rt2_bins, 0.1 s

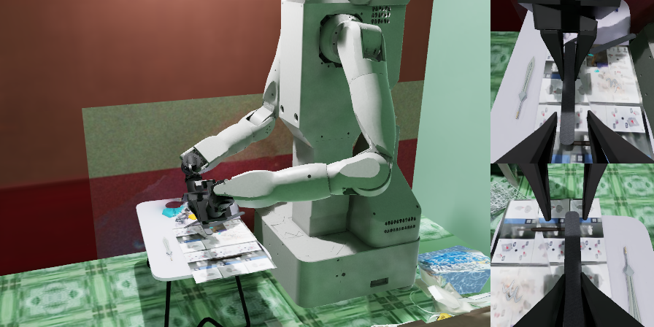R 480 60 104, 0 71 -71, 100 0 0, 18. L 473 135 136, 1 -70 -71, -100 -1 0, 36. Camera 894 1714 926, -31 -89 -34, -94 33 0

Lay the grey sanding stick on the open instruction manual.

0 128 128 128 128 128 128 222 129 126 125 128 128 129 150
